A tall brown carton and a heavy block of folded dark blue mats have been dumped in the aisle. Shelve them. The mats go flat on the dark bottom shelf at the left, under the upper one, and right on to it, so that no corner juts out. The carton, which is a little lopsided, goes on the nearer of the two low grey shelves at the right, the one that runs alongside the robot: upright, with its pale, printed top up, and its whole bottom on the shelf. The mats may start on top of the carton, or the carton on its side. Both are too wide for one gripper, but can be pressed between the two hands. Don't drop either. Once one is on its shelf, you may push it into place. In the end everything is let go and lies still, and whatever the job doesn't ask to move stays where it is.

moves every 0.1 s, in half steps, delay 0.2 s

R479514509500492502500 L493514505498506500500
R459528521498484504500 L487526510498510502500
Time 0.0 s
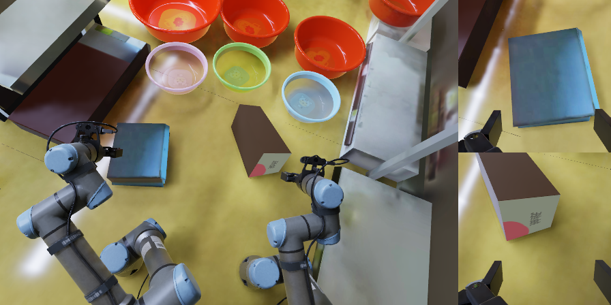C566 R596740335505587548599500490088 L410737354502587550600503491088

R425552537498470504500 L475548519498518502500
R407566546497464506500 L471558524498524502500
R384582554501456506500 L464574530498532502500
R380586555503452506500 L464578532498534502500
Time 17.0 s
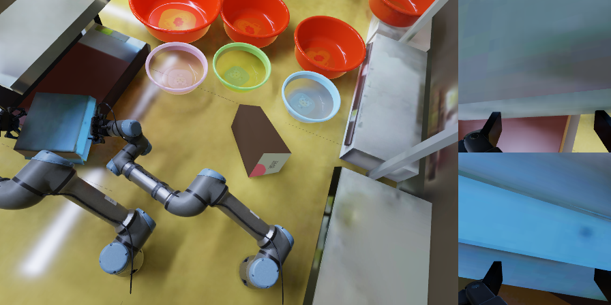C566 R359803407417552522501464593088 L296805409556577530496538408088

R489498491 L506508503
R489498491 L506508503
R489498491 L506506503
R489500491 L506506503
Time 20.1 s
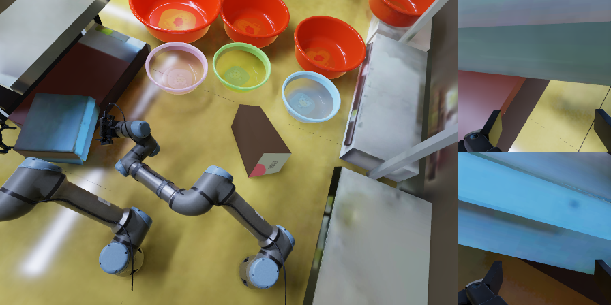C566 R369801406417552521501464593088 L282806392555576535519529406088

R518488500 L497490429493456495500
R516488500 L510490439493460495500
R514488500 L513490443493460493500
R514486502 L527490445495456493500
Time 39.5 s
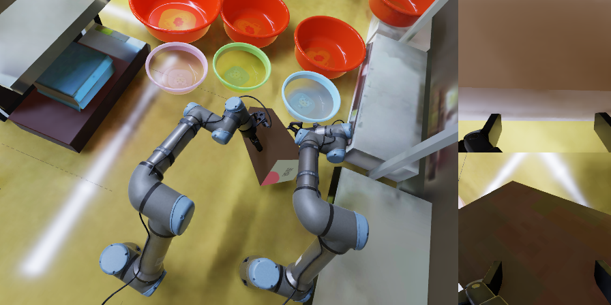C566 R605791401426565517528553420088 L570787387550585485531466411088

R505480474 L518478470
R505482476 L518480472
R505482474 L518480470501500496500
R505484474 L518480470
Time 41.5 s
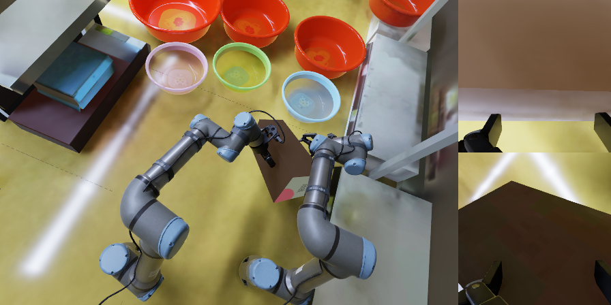C566 R614778378428568514532551420088 L580775363553583484532463413088

R508484473 L518480470
R508482473498500498500 L518480470
R508484471 L518480468501500496500
R508486471 L518482468
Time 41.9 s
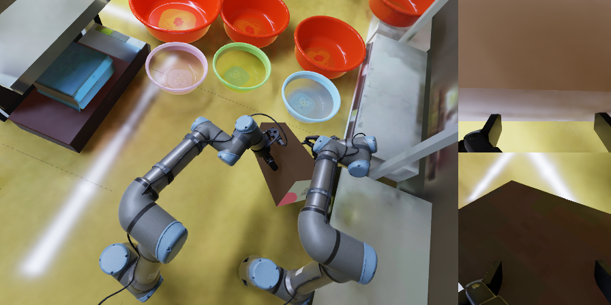C566 R616775373428569513533550420088 L583773358554582484532462413088

R508486473498498500500 L518482468499498496500
R505486474 L516482472
R505484474 L516482472
R507484475498498500500 L516482472501500496500
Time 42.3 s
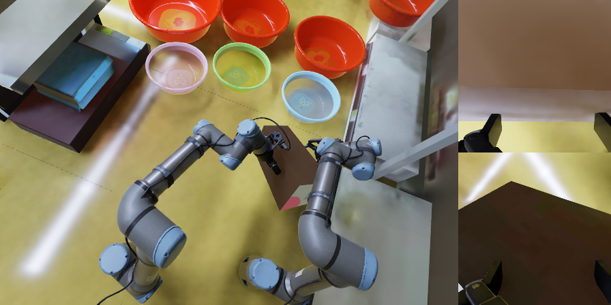C566 R619773368430570512534548420088 L585771353555582484533461414088

R508486473 L516482468
R510486473 L516482470499500496500
R510484471498500498500 L518482468
R510486473 L518482470499500496500
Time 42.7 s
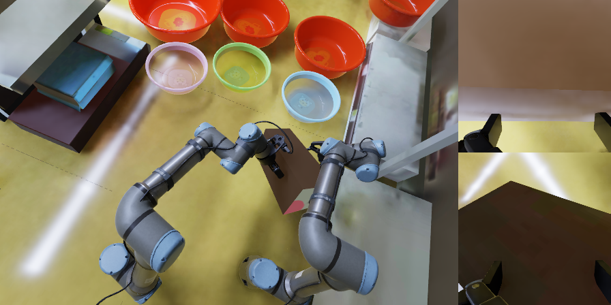C566 R621770363430571511536547419088 L587768348556581483533460414088

R508484473498498498500 L516482470499498496500
R507486475 L516482472
R507486475498498500500 L516482472499500496500
R508486473496498499500 L516482472
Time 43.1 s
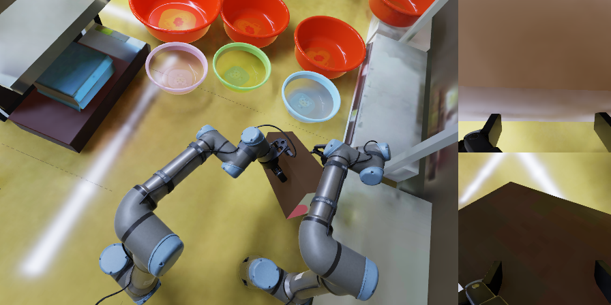C566 R623768358431572510537546419088 L589766343557580483533458415088

R510484473 L516482470499500494500
R510484471496498499500 L518482468
R510486473 L518482470499498496500
R510486473496500498500 L516482470499500496500
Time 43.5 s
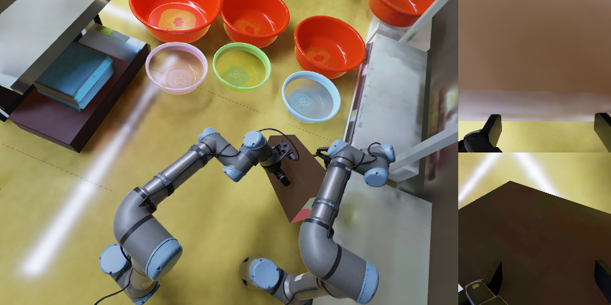C566 R625766353431572508538544419088 L592765338559579482533457416088

R510486473 L516482470499500496500
R510486473496500498500 L516482472499500496500
R510488473 L518484472497500496500
R509486475498498498500 L518482472
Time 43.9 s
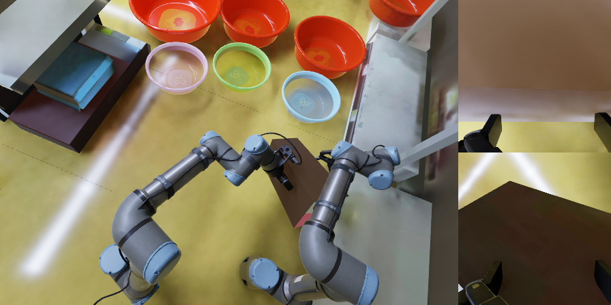C566 R627764348433574506539542418088 L594763332560578481532455417088

R510486473496498499500 L518482470497500496500
R510486473 L516482470
R510486471496498499500 L516482470499498496500
R510488471496498498500 L518482470499498496500
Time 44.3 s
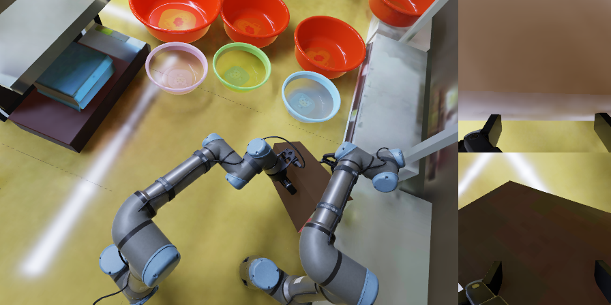C566 R630762344434575504540540418088 L597761328561577479532452418088

R510486471 L518482470499498494500
R510488473496500498500 L515484474
R510486473 L515482474499500496500
R510486473496500499500 L516484472497500496500
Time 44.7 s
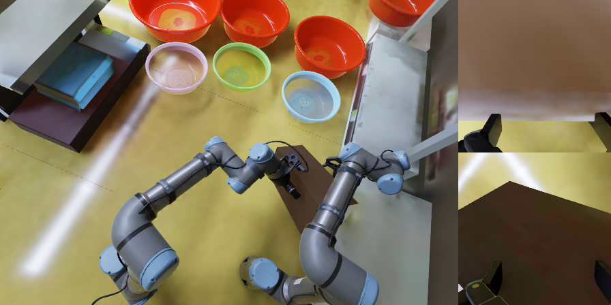C566 R632760339435576502541538417088 L599759322562575479533451419088

R510488471496498499500 L518482470497500496500
R510488471494498497500 L518484470497500496500
R510488471 L518484470497500496500
R512486471494500497500 L518484472497498494500
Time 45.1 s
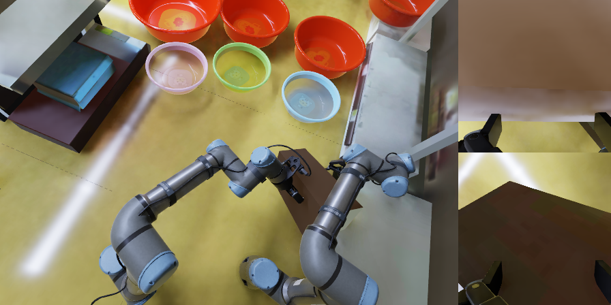C566 R634758334436577501542536417088 L601758318564574478532449420088

R512488471 L518484472497498494500
R510488473494498499500 L515484474
R510490473 L516484472497500496500
R510488473494498497500 L518484472
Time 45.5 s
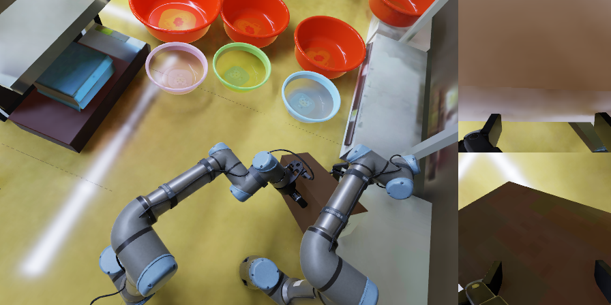C566 R637756329437578498543533416088 L604756312565572476532446422088

R512492471 L518486472495500495500
R512490471494500497500 L518486472497500496500
R512490471494500499500 L520486472495500495500
R512488471494500497500 L520486472497500496500
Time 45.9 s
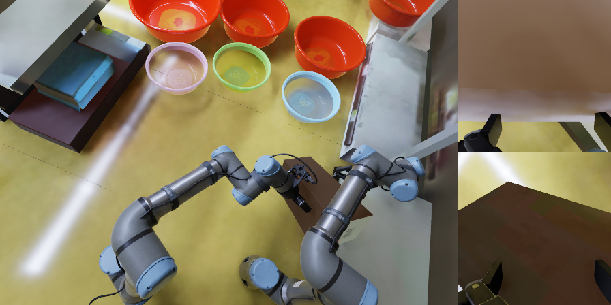C566 R639755324439579495545530416088 L607754307567570475531443424088

R512488471494498497500 L520488472497500496500
R510490473 L517488474497498496500
R512490471494498499500 L517488474497498496500
R512492471494500499500 L517488474495500495500
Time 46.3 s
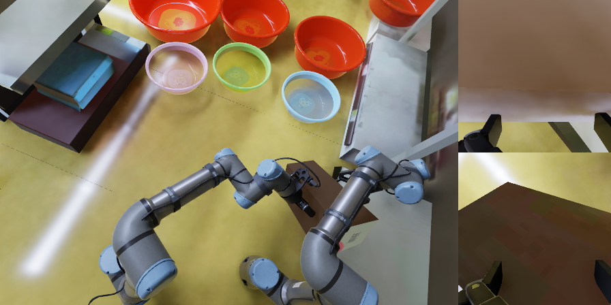C566 R642753319441580493546526415088 L610752302568568473530440426088

R512492471492500499500 L520490472495500495500
R512494471492500499500 L520490472495500495500
R514492472492500499500 L520488472495498495500
R514492472492500499500 L520488472495500495500
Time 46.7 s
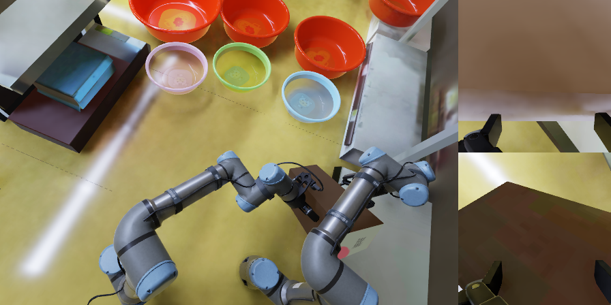C566 R645752314442581490547523415088 L613751297569566471530437428088

R514492472494500499500 L520488472495500495500
R512492473494498497500 L517490476497500496500
R512494473494498497500 L517490476495498495500
R512494473492500497500 L519490474495498495500
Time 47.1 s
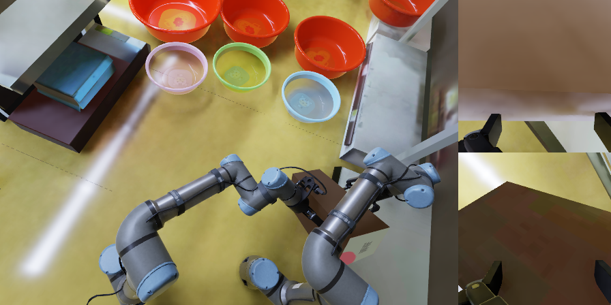C566 R648750309444581487547519414088 L616750292571563469529434431088

R514494470492500499500 L520492472493500495500
R514494470492500499500 L520492472495500495500
R514494472492500499500 L519490474495500495500
R514494472492500497500 L519490474495498495500
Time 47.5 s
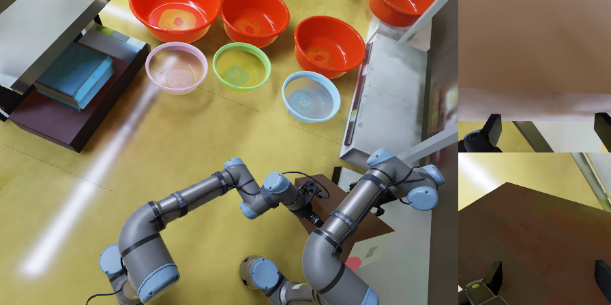C566 R651749305446582483548514414088 L619749287572561467528431434088

R514494472490500499500 L519490474495500495500
R512494473492500499500 L519492476495500495500
R514496474492500499500 L519494476493500495500
R514498474492500499500 L519494476493498495500
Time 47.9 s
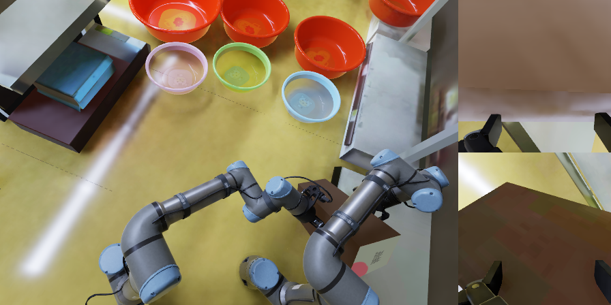C566 R653748300448583480549510413088 L622748283574558465527428436088

R514496470490500499500 L521492475493498495500
R516496472490500499500 L521494475493500495500
R516496470490500497500 L521494475493500495500
R514498472490500499500 L519494474493500495500
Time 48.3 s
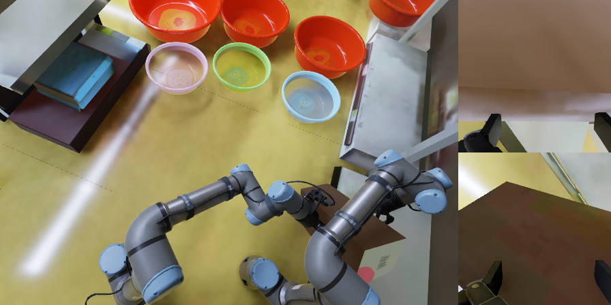C566 R657748296449583476549505413088 L625747278575554463525424440088

R514498470490500497500 L519494474493498495500
R514496474492500499500 L519492478493498495500
R515498474490500499500 L521494479493500495500
R515498474490500499500 L521496477493500495500
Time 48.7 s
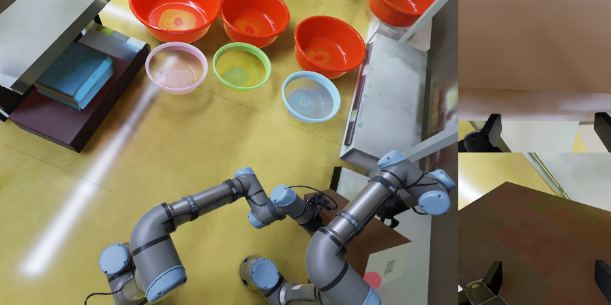C566 R660748290452583471550498413088 L629746272577550460523420445088

R516500472488500496500 L521498475493500495500
R516500470490500497500 L521496475493498495500
R516500472490500499500 L521496477491500495500
R516500470490500499500 L523496477491500495500
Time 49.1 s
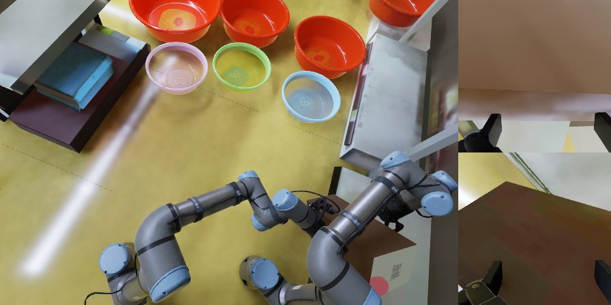C566 R664747286454582466550492414088 L632746268578546457521417449088

R516500472488500498500 L521496477491500495500
R515500474490502499500 L521496479493498495500
R515502474488502498500 L521498480493498495500
R515504474488502498500 L521500480491498495500
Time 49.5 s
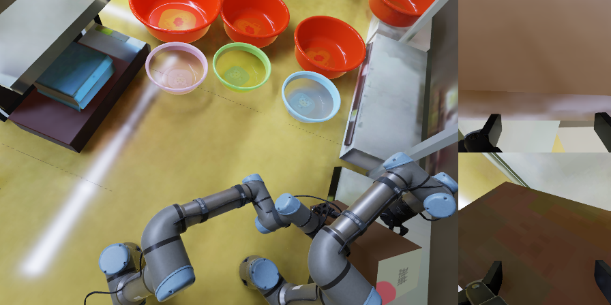C566 R668748281456581461550486415088 L636746263579541455519413454088

R516504472488500498500 L521500479488500496500
R518504472488500498500 L521500479488500496500
R518504472488500496500 L523500477490500497500
R518504472488500496500 L523502479491498495500
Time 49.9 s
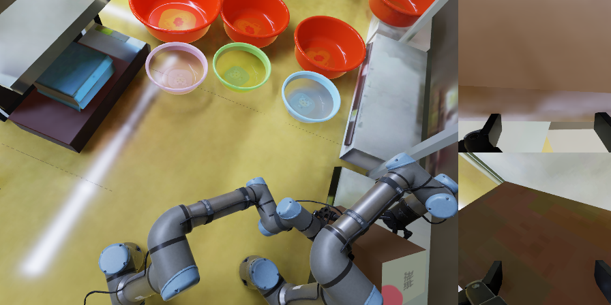C566 R671748276458579456549479415088 L640746258580536452517410460088

R518504472488500498500 L523502479491498495500
R515506476490500499500 L520502482491498495500
R515506476488502498500 L520502482490500497500
R515508476488502498500 L520504482490500497500
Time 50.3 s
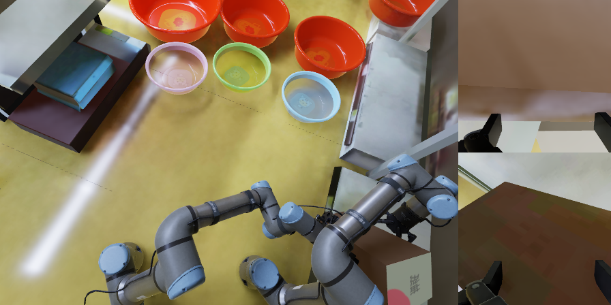C566 R675749272460578451549473417088 L643747254581531451515407465088

R517508474486502498500 L523506481488500496500
R517508474488500498500 L523506481489498494500
R517508474488500498500 L523506481489498494500
R517510474488500498500 L522506483488498496500
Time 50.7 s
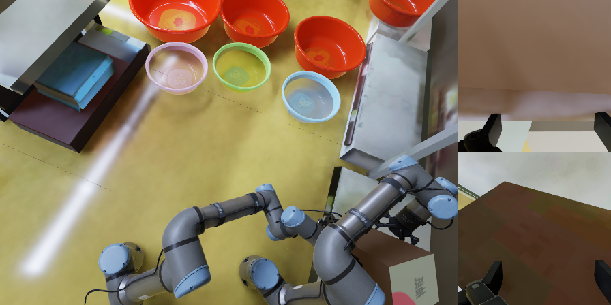C566 R679750268462574445548465419088 L647748250582525448512405472088

R517510474486500498500 L524506483488500496500
R511508481490502499500 L518504488492500497500
R511508481490502499500 L517508490492500497500
R511512479488502498500 L517508490490498497500
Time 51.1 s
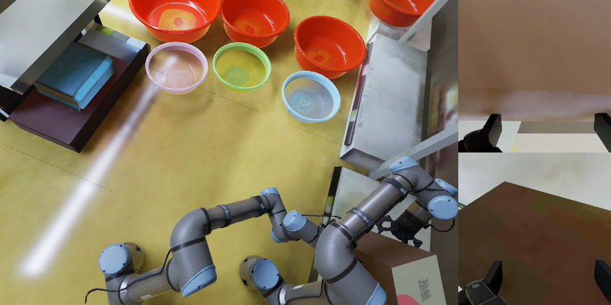C566 R682752263464571440547459422088 L651749246582519447510403480088

R517516476486500498500 L524512487488498496500
R517516476486500498500 L522512485488498496500
R517514476488502500500 L524512487488498496500
R517514476486502498500 L522512487488498496500
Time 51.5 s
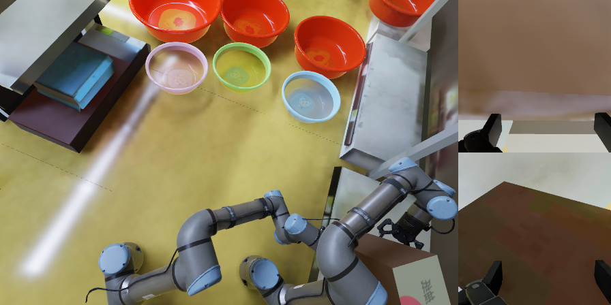C566 R685754260465568435546452425088 L654750243583514446507401486088

R517514476486502498500 L522510487488500498500
R517514478486500498500 L522512489488500498500
R515518478488500500500 L522516489488500498500
R515520480488502500500 L522518489488498496500
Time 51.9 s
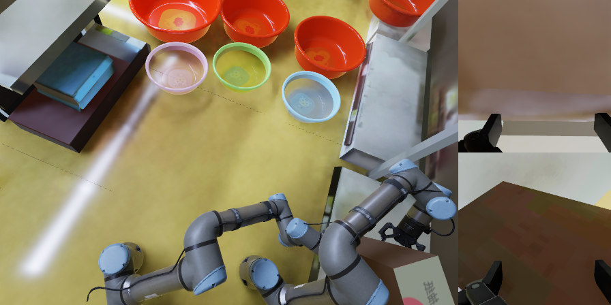C566 R689756256467564430545446429088 L658752239583508445506400493088

R515520478486502498500 L524518489486498496500
R517520480486502498500 L523518491486498496500
R515518480486500498500 L523518491488498498500
R515520480488502500500 L523518491488498498500
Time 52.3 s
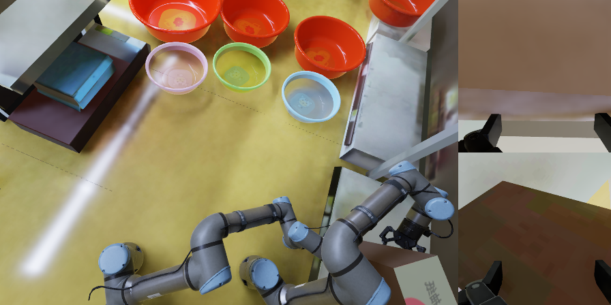C566 R692759253467559427544441432088 L661754237583503444503400500088

R508514485490502501500 L517512496492498499500
R508516485492502501500 L514516498492498499500
R508516487492500499500 L514518500492498499500
R510522485490500499500 L517522496490498499500
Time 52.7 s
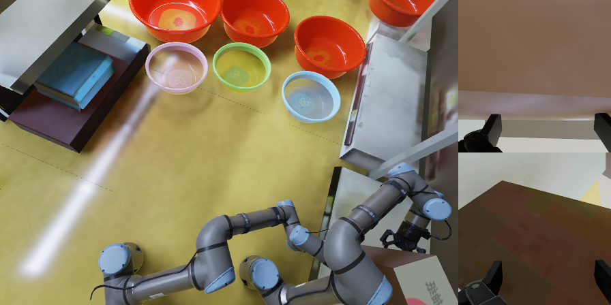C566 R696763250468554422543435437088 L664757234583497444502400507088

R510522487490502499500 L516522498490498499500
R508520487490502501500 L516520500492498501500
R507518489492502501500 L514518500492498501500
R506514489492502501500 L512516500494498501500
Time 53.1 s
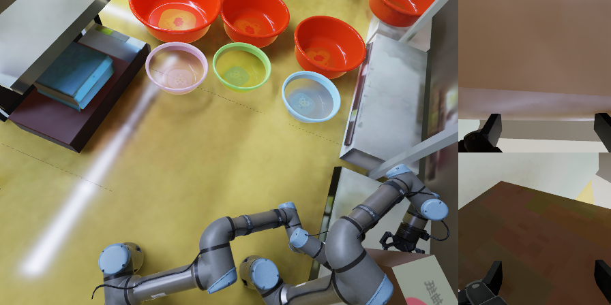C566 R698766248469551419541431441088 L666760232583493444500401513088

R503510490 L510512501
R501510492 L508512503496500499500
R501510494496500501500 L507512505
R501514494 L508516503496498499500
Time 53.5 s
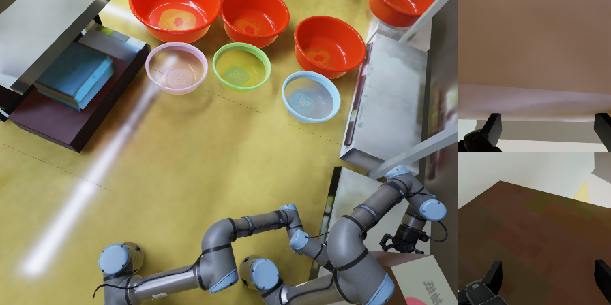C566 R700769247469548418541428443088 L668762231583491444500401516088

R501514494 L508516503
R499512496 L508516503496498501500
R499512496496502501500 L508516503
R499510496 L507514505
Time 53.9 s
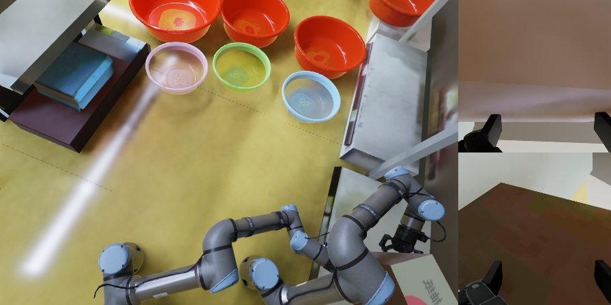C566 R700770246470547417541427444088 L668764231583489445499402518088

R499510494 L505514505498498502500
R497508494 L505512505
R499510494 L505512505
R499508496 L505512505
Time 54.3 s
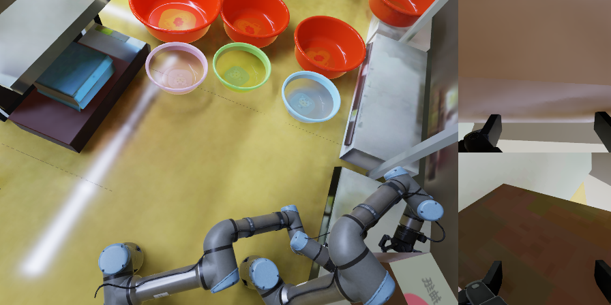C566 R701772246470545416540426445088 L669765230582489445499402519088

R498508498 L505512505498498500500
R496506498 L505512507
R496508498498502502500 L505512507
R496508498 L505512507
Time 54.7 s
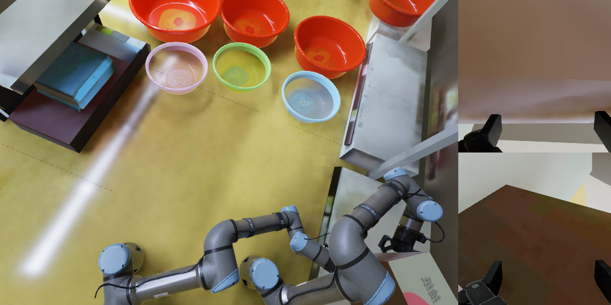C566 R701773246470545416540426445088 L669766230582488445499402520088

R497508496 L505514507
R497508496 L503512504
R497508496 L503514504
R496508498 L505514507
